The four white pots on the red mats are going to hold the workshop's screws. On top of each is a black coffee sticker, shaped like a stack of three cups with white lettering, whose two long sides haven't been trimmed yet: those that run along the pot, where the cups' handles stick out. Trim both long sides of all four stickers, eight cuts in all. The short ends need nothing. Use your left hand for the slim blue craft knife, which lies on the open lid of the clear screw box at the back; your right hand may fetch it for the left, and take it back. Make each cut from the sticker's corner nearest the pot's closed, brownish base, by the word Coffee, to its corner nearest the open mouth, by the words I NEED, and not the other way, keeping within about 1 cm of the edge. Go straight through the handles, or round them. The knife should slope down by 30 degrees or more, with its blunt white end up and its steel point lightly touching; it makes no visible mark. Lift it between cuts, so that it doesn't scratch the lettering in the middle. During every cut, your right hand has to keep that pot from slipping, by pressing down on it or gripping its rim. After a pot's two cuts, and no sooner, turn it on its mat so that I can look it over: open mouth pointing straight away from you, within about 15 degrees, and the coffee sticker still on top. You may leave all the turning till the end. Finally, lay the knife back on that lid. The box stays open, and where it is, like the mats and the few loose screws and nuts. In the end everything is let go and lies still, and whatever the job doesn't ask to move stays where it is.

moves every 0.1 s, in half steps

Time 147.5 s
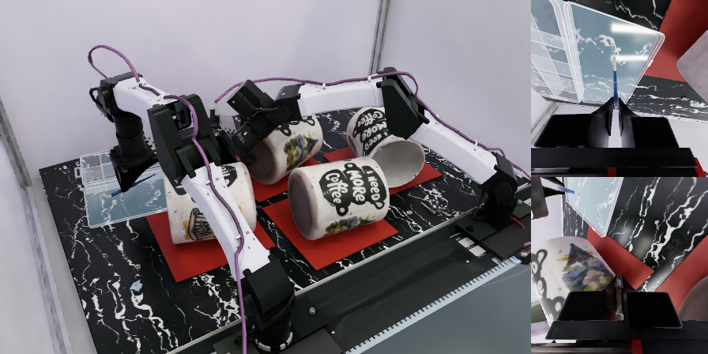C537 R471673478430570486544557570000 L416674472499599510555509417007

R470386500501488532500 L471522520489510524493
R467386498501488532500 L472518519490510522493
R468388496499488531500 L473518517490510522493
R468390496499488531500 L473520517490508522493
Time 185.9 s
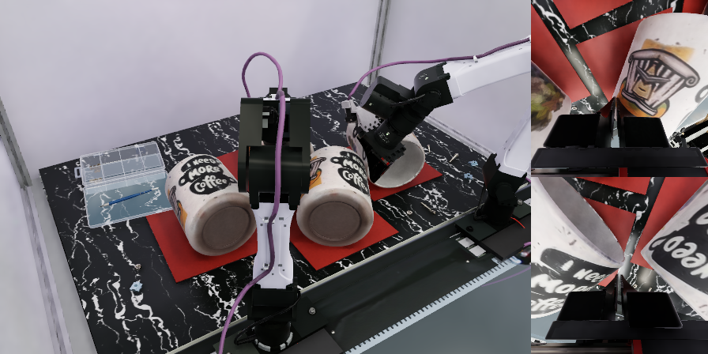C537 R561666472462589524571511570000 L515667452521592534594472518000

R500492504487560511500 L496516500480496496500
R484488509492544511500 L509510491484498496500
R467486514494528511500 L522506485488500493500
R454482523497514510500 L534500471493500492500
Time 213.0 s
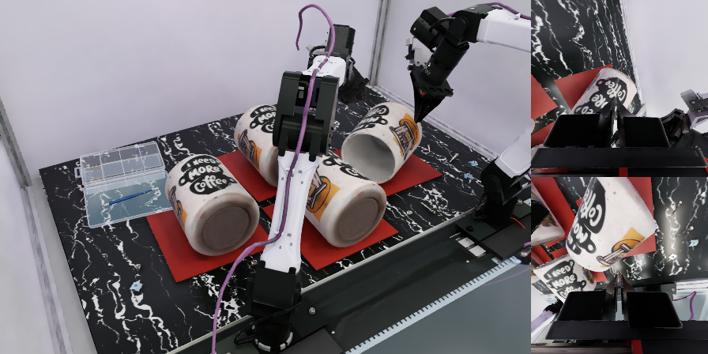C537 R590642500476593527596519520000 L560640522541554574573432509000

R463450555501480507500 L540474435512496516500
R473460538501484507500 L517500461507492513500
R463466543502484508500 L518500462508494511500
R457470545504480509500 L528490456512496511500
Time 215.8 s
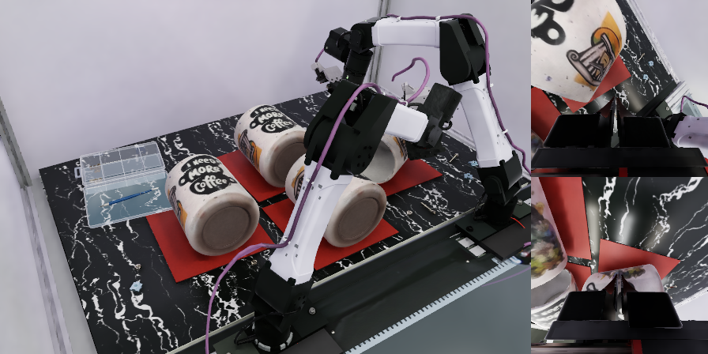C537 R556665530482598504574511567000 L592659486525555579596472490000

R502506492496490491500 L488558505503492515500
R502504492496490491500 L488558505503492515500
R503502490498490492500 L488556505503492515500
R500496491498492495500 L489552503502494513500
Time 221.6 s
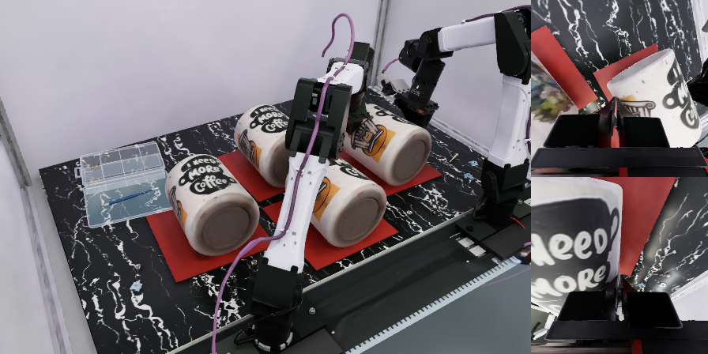C537 R598667517477597495576521561000 L553661517512577563598482503000

R482486433493506526500 L522522523492512493500
R478490440490506522500 L522524514492512493500
R476494448489506521500 L520526509492510493500
R475496454487506520500 L520526502492510493500
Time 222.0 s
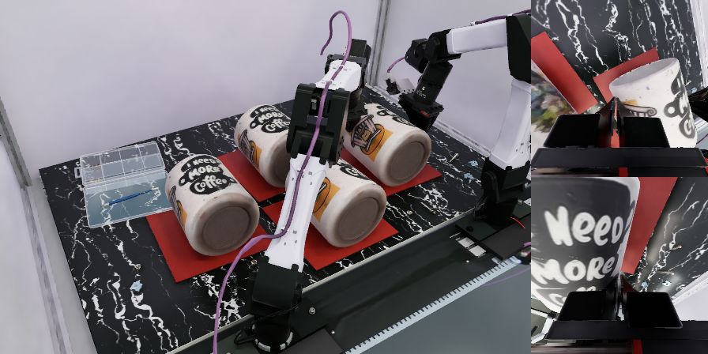C537 R598666513474597498576522561000 L553661520513578562598482502000

R476496457485504519500 L517526498492508493500
R499500472489504512500 L492532486489506499500
R521502486492504507500 L464538474486504504500
R544504499495504502500 L439546462483502507500
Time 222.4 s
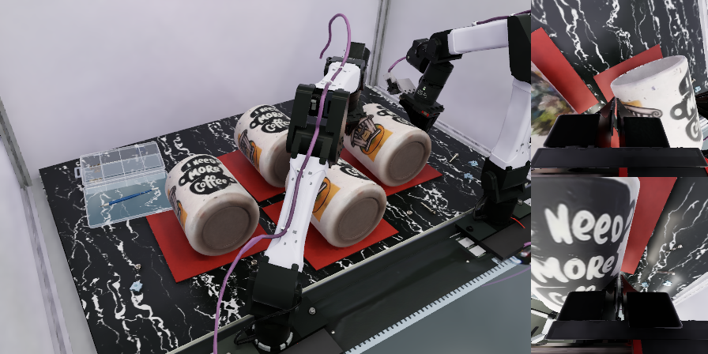C537 R599666514473596499577522560000 L552666518512581558599483502000

R543504501 L444532465485500506500
R533500498498502499500 L453470481501500507500
R518498492 L472414496514502508500
R515490490504500497500 L480382487517506514500
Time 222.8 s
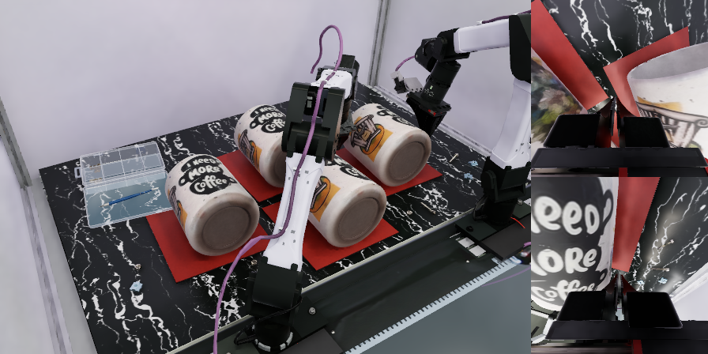C537 R603666515473596499578522559000 L546672514509585552599487504000

R516482491507500495500 L478374474516506520500
R516480491507500495500 L476396473512504520500
R521468491513502493500 L477400463510506519500
R524458493517504493500 L478402452507508517500
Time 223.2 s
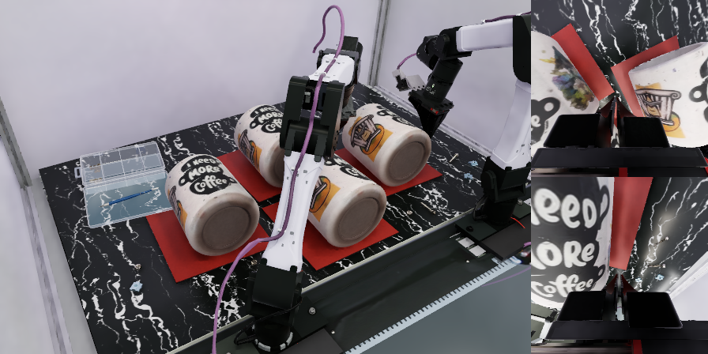C537 R605664515477597503578517560000 L542657512504581558600494502000

R526452494521504491500 L478404445505508516500
R527432488530506491500 L471404423501510510500
R526416485536506488500 L469412406498512504500
R516408475539506492537 L469432394492514498537
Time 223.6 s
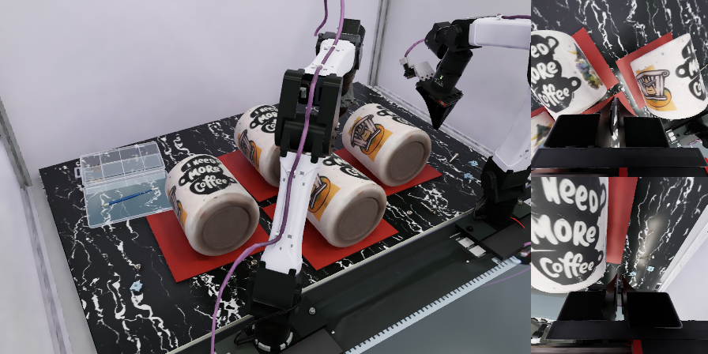C537 R608654514481597518579504561003 L539644503503580560600497499003

R510412469537506495537 L474446402490514493537
R506424472530506498531 L482462415490514490531
R506446481521506500500 L487484436490512493500
R503456486517506502523 L486496447489510492523
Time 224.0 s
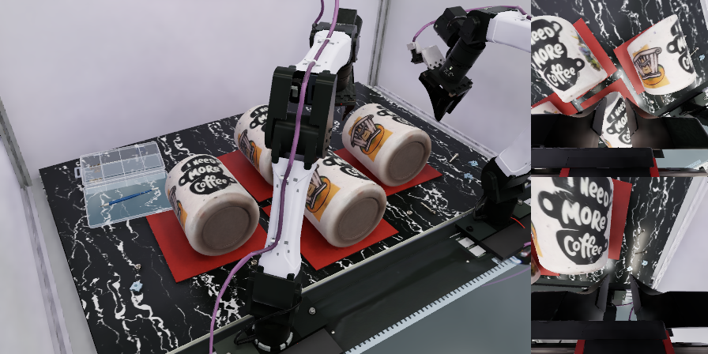C537 R609644510482593531579495561040 L538637493509580559600493494039

R500460488516506504523 L486502451489508492523
R498460487518506505517 L486500454490508493517
R497458489519504508500 L487494457492506493500
R498462492517504507500 L490488460495506493500
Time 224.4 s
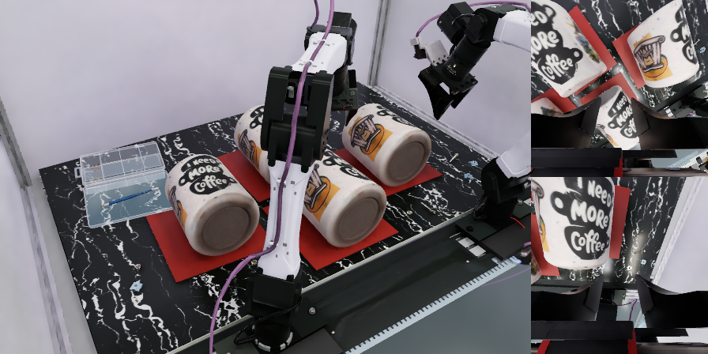C537 R608641508481591536579492561059 L537638489513582556599490492059

R497466496515504506500 L490490465495506493500
R496468495515504506500 L490494465494506494500
R496466495514504508500 L489494466494506494500
R497468496514506508500 L490496467496506495500
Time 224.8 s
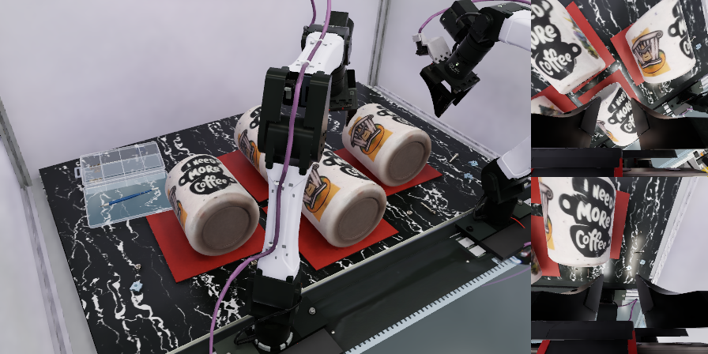C537 R608638506480589540578490561059 L536637486516582555599487491059

R498472499512506507500 L490496472495504497500
R499478502509506505500 L492496477
R498482504507504504500 L492494485
R498482504506504506500 L492496485
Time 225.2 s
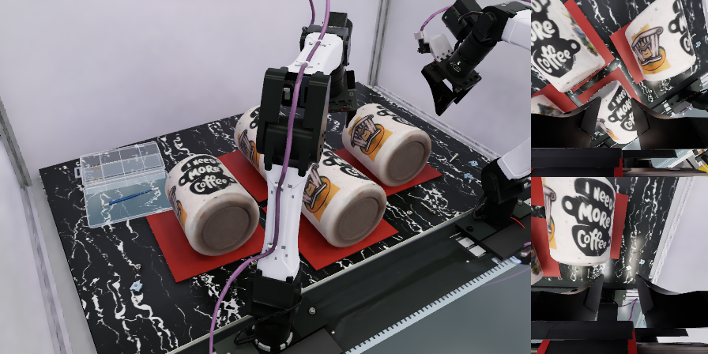C537 R608637506480589542579489561059 L536637485517583554599486491059

R498484504506504506500 L492496485
R498486504506504506500 L492496485
R499490502505502503500 L493496487
R498494504 L498500492
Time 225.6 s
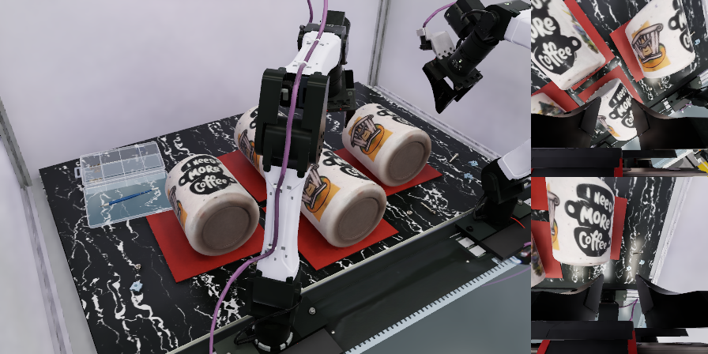C537 R608635506479587544580489559059 L535636483518583553598486490059

R500496504 L499504497
R498500504 L500506500
L500506500
L499504502
L501504503
L501504503
L501504503
L501502503
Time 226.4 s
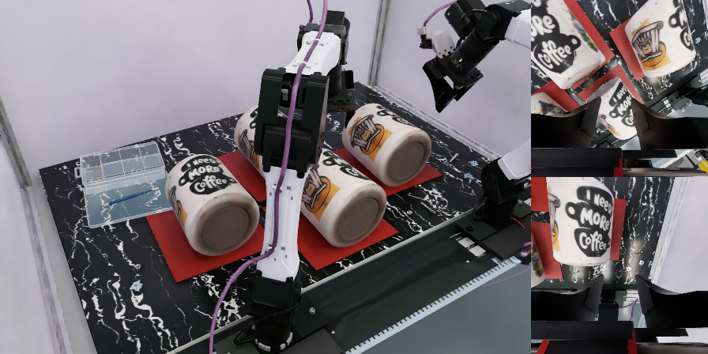C537 R608635506479587545580489559059 L535636482518583553598486490059

L501502503
L501502503
hold
hold
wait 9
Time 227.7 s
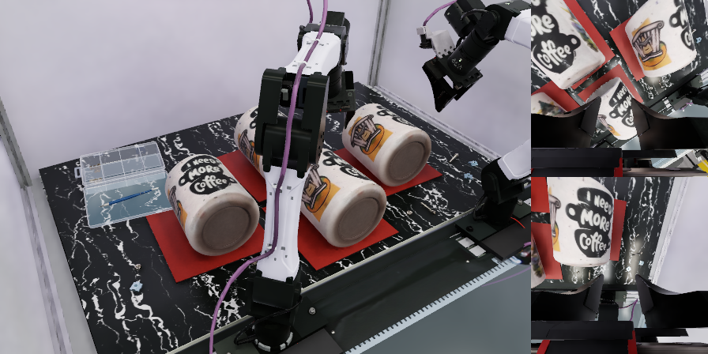C537 R608635506479587545580489559059 L535637482518583552598486490059

hold
hold
hold
hold
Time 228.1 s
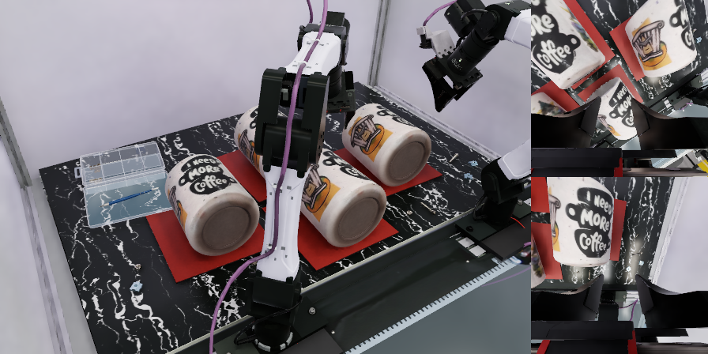C537 R608635506479587545580489559059 L535637482518583552598486490059

done
